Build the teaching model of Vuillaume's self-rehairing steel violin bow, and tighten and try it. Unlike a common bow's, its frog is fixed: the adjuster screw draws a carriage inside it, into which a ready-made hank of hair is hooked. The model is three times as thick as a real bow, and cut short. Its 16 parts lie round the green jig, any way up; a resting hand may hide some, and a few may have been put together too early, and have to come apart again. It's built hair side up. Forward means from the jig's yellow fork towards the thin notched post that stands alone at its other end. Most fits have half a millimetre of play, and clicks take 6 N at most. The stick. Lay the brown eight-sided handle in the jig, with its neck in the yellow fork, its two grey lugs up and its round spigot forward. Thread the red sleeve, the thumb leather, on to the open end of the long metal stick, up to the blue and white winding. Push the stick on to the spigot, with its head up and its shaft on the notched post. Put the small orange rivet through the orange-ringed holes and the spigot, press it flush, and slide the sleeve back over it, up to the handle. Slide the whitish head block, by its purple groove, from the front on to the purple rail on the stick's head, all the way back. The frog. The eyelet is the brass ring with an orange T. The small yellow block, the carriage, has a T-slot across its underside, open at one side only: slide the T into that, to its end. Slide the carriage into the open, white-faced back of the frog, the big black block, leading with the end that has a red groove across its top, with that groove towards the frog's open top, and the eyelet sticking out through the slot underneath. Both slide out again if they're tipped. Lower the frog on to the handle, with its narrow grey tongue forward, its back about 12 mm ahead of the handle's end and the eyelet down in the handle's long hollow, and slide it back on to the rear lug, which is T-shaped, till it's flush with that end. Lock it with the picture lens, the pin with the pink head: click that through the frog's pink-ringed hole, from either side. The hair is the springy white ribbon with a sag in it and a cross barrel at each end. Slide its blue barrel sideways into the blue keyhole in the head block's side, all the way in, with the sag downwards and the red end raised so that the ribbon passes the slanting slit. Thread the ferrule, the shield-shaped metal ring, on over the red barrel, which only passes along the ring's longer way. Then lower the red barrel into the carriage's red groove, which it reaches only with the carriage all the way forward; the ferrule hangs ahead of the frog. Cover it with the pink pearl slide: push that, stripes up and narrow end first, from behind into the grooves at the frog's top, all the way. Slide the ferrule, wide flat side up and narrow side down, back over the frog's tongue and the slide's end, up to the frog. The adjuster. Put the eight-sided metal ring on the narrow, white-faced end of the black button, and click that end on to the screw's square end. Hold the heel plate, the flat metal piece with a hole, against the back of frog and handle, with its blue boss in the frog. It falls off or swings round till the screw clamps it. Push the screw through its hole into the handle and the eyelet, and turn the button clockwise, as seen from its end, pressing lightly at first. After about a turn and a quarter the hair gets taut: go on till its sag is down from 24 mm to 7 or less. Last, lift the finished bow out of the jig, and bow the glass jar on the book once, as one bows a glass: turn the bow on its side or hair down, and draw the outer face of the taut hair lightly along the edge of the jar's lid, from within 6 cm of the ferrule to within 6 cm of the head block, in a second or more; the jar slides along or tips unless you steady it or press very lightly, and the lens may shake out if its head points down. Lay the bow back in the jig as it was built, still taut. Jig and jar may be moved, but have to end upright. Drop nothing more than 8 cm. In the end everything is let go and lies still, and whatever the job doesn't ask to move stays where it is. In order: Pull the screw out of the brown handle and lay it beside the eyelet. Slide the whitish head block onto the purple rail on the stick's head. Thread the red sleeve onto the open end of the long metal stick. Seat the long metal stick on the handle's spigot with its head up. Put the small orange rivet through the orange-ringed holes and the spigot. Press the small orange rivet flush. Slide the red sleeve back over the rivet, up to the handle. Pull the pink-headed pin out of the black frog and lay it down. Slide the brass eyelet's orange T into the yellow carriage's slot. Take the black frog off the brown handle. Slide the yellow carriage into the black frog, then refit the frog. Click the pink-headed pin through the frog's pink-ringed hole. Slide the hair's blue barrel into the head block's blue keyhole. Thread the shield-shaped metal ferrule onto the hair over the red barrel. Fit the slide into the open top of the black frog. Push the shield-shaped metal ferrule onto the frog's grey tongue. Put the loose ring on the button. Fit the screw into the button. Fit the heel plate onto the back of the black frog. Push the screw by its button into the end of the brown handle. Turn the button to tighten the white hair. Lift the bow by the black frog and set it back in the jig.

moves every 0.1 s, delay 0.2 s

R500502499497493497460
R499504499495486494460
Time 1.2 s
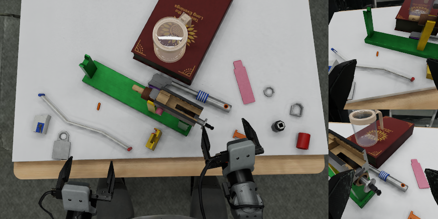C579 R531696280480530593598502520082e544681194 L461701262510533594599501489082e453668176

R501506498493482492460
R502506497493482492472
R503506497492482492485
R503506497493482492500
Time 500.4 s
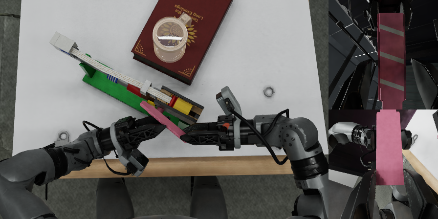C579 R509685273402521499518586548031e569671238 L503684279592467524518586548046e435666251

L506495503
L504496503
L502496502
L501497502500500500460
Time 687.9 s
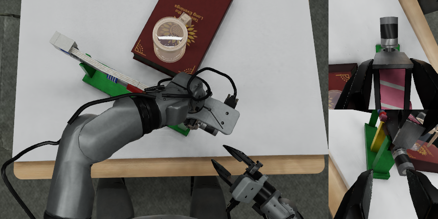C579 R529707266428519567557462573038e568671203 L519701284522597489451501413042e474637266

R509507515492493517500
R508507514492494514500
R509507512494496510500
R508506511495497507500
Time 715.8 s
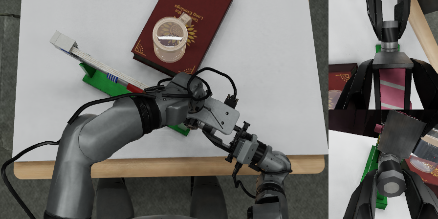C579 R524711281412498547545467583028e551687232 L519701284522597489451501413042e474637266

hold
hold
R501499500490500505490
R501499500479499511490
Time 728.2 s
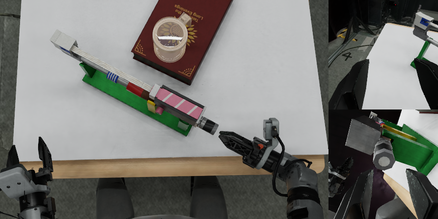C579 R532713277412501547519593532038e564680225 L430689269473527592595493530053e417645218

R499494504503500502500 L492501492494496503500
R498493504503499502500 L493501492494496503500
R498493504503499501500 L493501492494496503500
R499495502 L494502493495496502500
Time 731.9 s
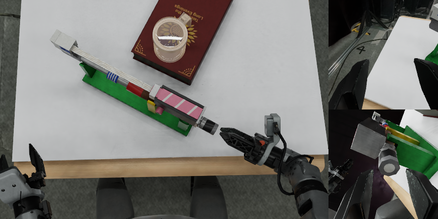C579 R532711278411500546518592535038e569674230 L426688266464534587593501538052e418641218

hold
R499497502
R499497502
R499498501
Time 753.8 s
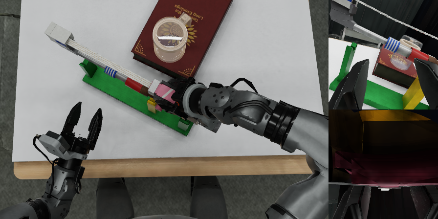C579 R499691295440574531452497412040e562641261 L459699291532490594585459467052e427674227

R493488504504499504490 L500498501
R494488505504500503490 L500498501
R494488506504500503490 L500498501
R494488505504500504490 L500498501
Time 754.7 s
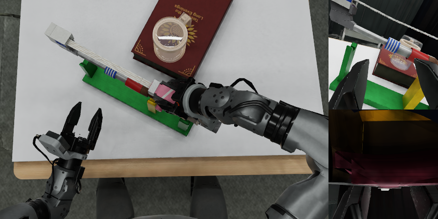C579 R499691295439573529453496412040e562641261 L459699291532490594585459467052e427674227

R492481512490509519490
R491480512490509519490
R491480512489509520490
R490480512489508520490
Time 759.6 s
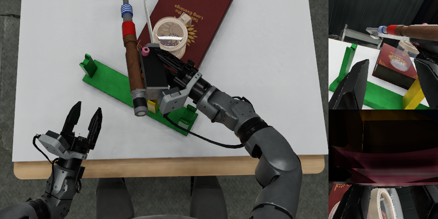C579 R492693315419500559524409534040e551671257 L459699291532490594585459467052e427674227

R498483501503499507490
R497483501503500507490
R498483501503500506490
R498483501503500506490
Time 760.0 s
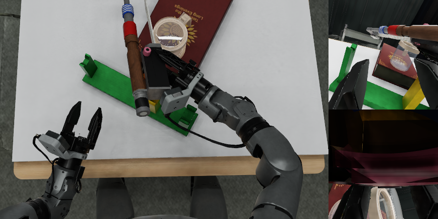C579 R493693315419500558524409534040e551671257 L459699291532490594585459467052e427674227

R498484501503500506490
R497485501502500506490
R497484501502500506490
R497484501502500506490
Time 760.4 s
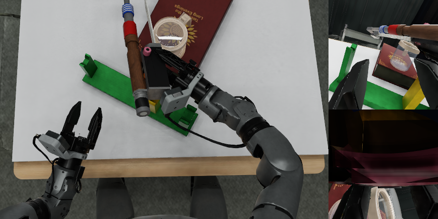C579 R493693315419500558524409534040e551671257 L459699291532490594585459467052e427674227

R497485501503500506490
R498485501503500506490
R498485501503500506490
R499486501503499506490
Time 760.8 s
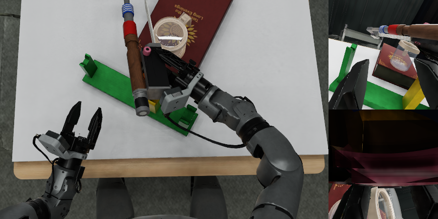C579 R493692315419500559525409534040e551671257 L459699291532490594585459467052e427674227

R500486501503499506490
R499486501503499506490
R498485501503500505490
R498485501503500505490
R498485501503500505490
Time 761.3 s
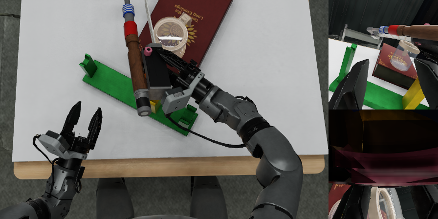C579 R494693315419499558525410534040e551671257 L459699291532490594585459467052e427674227

R498486501503500505490
R498486501503500505490
R498486501503500505490
R498486501503500505490
R498486501503500505490
R498487501503500505490
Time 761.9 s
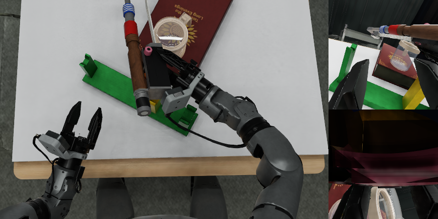C579 R494692315419499559525409534040e551671257 L459699291532490594585459467052e427674227

R498489501502500504490
R498489501502499504490
R498489500502499504490
R498490500502499504490
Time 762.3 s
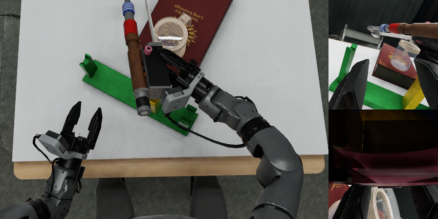C579 R494692315419498559526409533040e551671257 L459699291532490594585459467052e427674227

R498489501502499504490
R498489501502500504490
R498489501502500503490
R497489501502500503490
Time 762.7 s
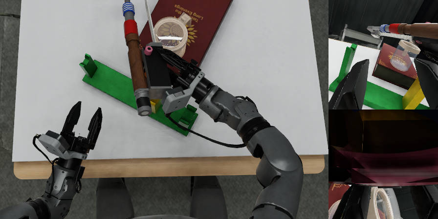C579 R494692315419498558526410534040e551671257 L459699291532490594585459467052e427674227

R498490501502499504490
R498490501502499504490
R498490500502499504490
R497488501502500503490
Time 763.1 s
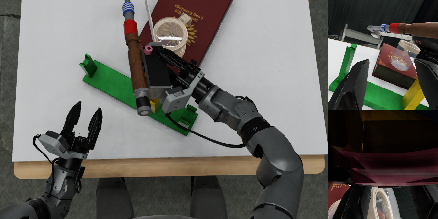C579 R494692315419498559526410533040e551671257 L459699291532490594585459467052e427674227

R497488501502500503490
R498489501502500504490
R498490501502499504490
R498490501502499504490
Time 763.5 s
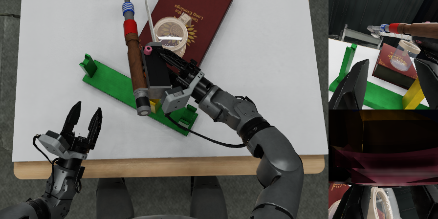C579 R493692315419498559526409533040e551671257 L459699291532490594585459467052e427674227

R498490500502500504490
R498489500502500504490
R497489501502500504490
R498489501502500504490
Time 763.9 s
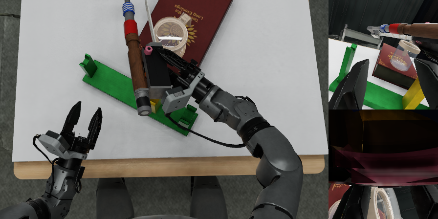C579 R493692315419498559526410533040e551671257 L459699291532490594585459467052e427674227

R498490501502500504490
R499491501502499504490
R499493501502499504490
R500495500502499503490
R500496500502500503490
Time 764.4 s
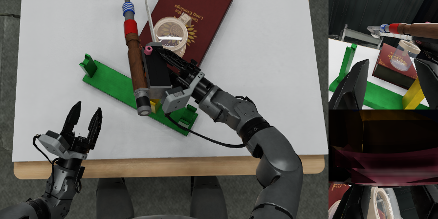C579 R494692315419497559527410534040e551671257 L459699291532490594585459467052e427674227

R499495500502500503490
R499494501502500502490
R499494500
R499494500
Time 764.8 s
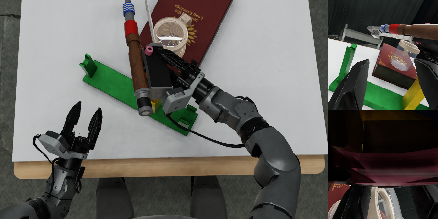C579 R494692315419497559528410533040e550672257 L459699291532490594585459467052e427674227

R499494500
R499494500502499503490
R499494500502500503490
R499494500
R499493500
R499493500
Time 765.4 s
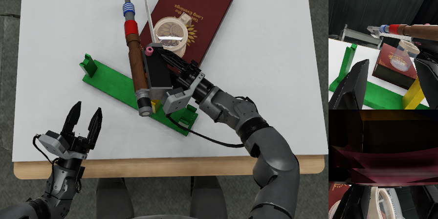C579 R494693315419496559528410533040e550672257 L459699291532490594585459467052e427674227

R499493500
R499494500
R499494500
R501492494
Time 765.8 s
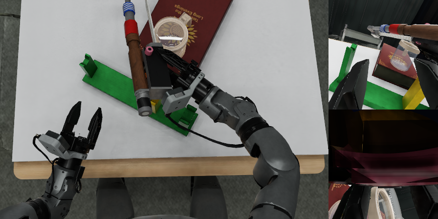C579 R494693315419496559528409532040e551672256 L459699291532490594585459467052e427674227

R502491488
R501489484
R499488483501499503490
R498486483501498503490
R498485483502498504490
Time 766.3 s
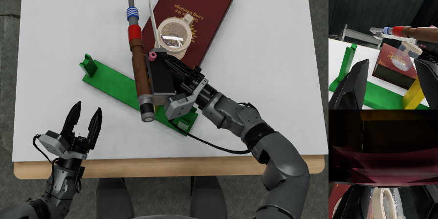C579 R496693312420497559527409533040e555672254 L459699291532490594585459467052e427674227

R499484484502499504490
R499484483502499504490
R500484483503499504490
R499484483503499504490
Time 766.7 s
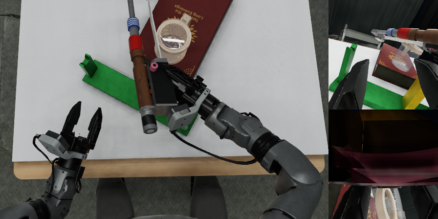C579 R497691306419498559526410534040e560671250 L459699291532490594585459467052e427674227

R499484483503499504490
R499483483503500504490
R500484483503499504490
R500484483503499504490
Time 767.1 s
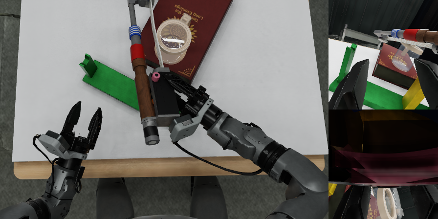C579 R498690299419498559526410534040e565670246 L459699291532490594585459467052e427674227

R500484483503499504490
R499484482503499504490
R499484483503499504490
R498485485503499504490
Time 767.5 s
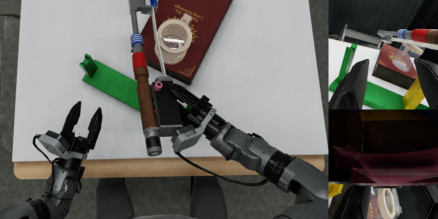C579 R499688295419498559527410534040e568669243 L459699291532490594585459467052e427674227

R498486487503499504490
R498488491503499503490
R498488492503499503490
R499489491502500503490
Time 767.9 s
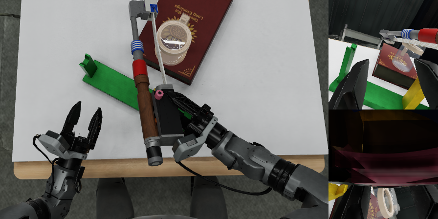C579 R499686290419498559527410534040e570668241 L459699291532490594585459467052e427674227

R499489490502499504490
R499488489502499504490
R498489492503499504490
R497490494503499503490
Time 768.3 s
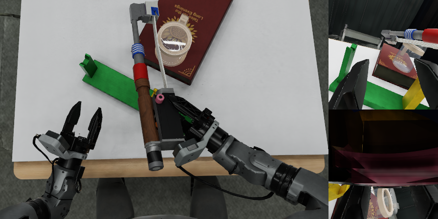C579 R500685288419498559527410534040e571667240 L459699291532490594585459467052e427674227

R497491496503499503490
R497491496502499503490
R497491496502499504490
R497492497502499504490
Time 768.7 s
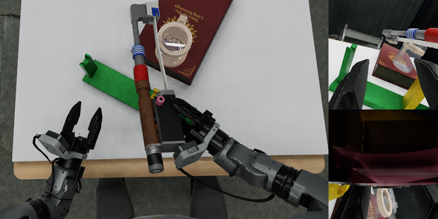C579 R500685287420498559527410533040e571667239 L459699291532490594585459467052e427674227

R498492497502499503490
R498492497502499503490
R498492497502499503490
R498492497502499503490
R498492497502499503490
R498491494502499503490
R499491491502499504490
R499491491502499504490
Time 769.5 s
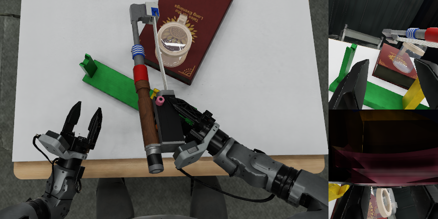C579 R500685287420498559527410533040e571666239 L459699291532490594585459467052e427674227

R499490491502499503490
R498490489502499503490
R498490490502499503490
R497491492502499503490
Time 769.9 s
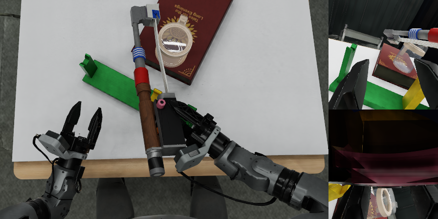C579 R500684285420498559527410533040e572666238 L459699291532490594585459467052e427674227

R498492495502499503490
R498492496502499504490
R498492496502499504490
R498493496502499503490
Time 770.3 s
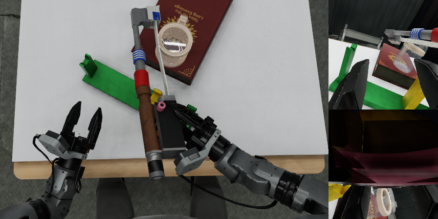C579 R500684284420498560527410533040e573666237 L459699291532490594585459467052e427674227

R498493496502498503490
R498493496502498503490
R497493496502499503490
R497493496502499503490
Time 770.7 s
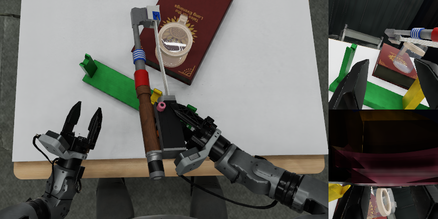C579 R500684284420497559528410533040e573666237 L459699291532490594585459467052e427674227

R498493496502499503490
R497493496502499503490
R497493496502499503490
R495492496502499503490
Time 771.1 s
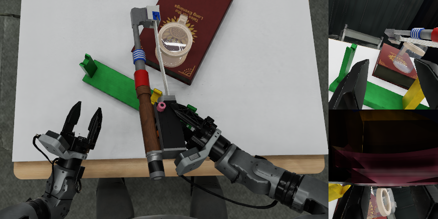C579 R500684284420497560527410533040e573666237 L459699291532490594585459467052e427674227

R492491495501499504490
R489490495501498503490
R488489494501498503490
R487489496502498503490
R485489497502499503490
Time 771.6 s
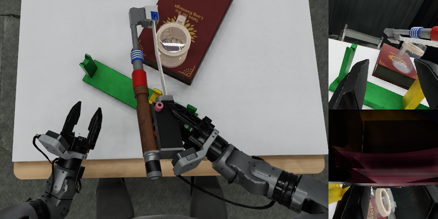C579 R498683284420497560527410533040e572667238 L459699291532490594585459467052e427674227

R483489496502498503490
R483489495502498503490
R487491496507494498490
R490492496512491493490
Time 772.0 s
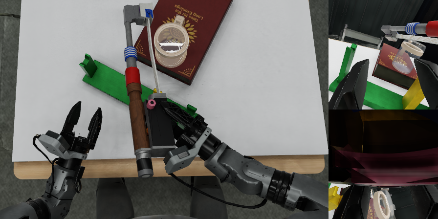C579 R495682285420498561528410533040e570668240 L459699291532490594585459467052e427674227

R492494496515489489490
R493496496515489488490
R494496497515489488490
R495496497515489488490
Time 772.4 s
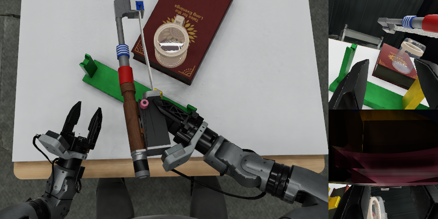C579 R493681286415501553512403522040e570666243 L459699291532490594585459467052e427674227

R495497497515489487490
R496498498515489487490
R497498499515490487490
R498499500515490487490
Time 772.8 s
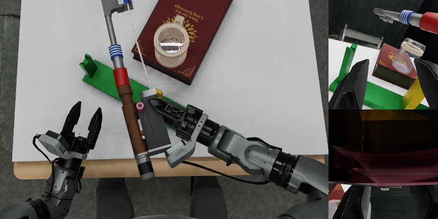C579 R492682287410509543492400506040e570662246 L459699291532490594585459467052e427674227

R499499500515490487490
R499499501515490487490
R500499502515491487490
R501499503515491487490
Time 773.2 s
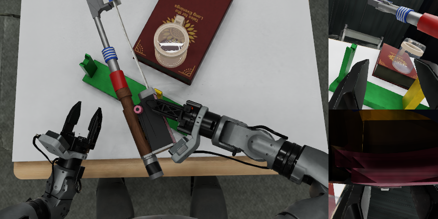C579 R492682287408518535477403490040e570658249 L459699291532490594585459467052e427674227

R502500503515491487490
R502500504515491487490
R502500504515492487490
R502500505515492487490
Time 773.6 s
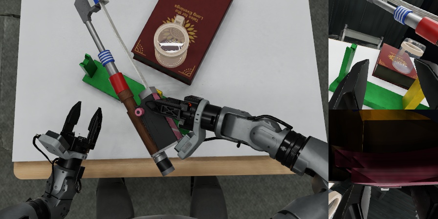C579 R493684288409531527461414468040e569654252 L459699291532490594585459467052e427674227

R503500506515492487490
R503500507515492487490
R504500507516493486490
R504500507516493486490
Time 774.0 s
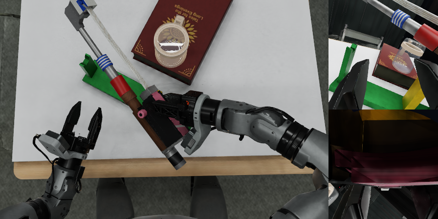C579 R494685289412541524452426452040e569651254 L459699291532490594585459467052e427674227

R504500507516493487490
R502500507516492487490
R502500508516492487490
R502500508516492487490
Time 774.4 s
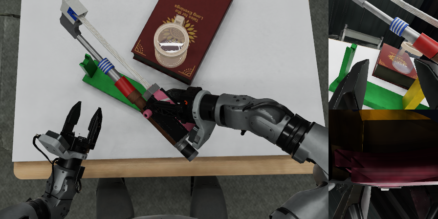C579 R496687290419555523446448434040e567647256 L459699291532490594585459467052e427674227

R502501509516493487490
R502501509516493486490
R501501508516492487490
R500501508517492487490
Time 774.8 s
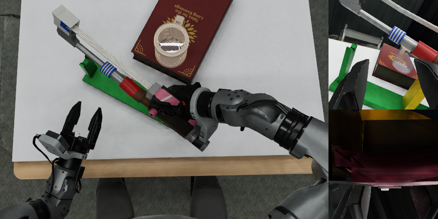C579 R498689292427564524446467423040e566645257 L459699291532490594585459467052e427674227

R500502509517493487490
R500502509517493487490
R499499508513495492490
R499496507508498497490
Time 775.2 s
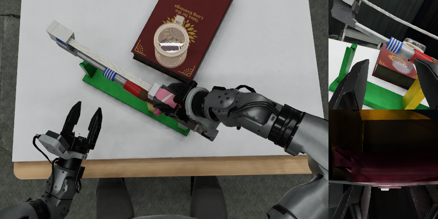C579 R499691293436572527451489414040e564643259 L459699291532490594585459467052e427674227

R498493506505500500490
R497492506504500502490
R497492506504500502490
R497493507504501502490
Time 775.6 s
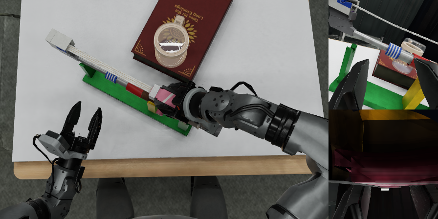C579 R499692293440574529454497411040e563643260 L459699291532490594585459467052e427674227

R497493507504501502490
R497493507504501502490
R497493507504501502490
R497493506504501502490
